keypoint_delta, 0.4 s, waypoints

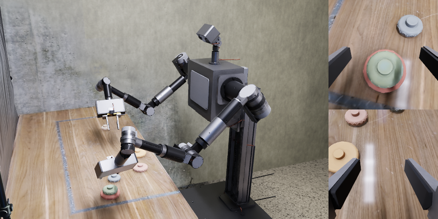R -275 708 1650, 21 70 -68, -96 0 -29, 44. L -233 743 1229, -36 71 60, 86 0 51, 70. Base. Head 0 46. Camera 849, 0 34 94, 100 0 0

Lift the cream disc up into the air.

R422563688486499492493502504 L501500498496500498504500502 B500500497 E500500
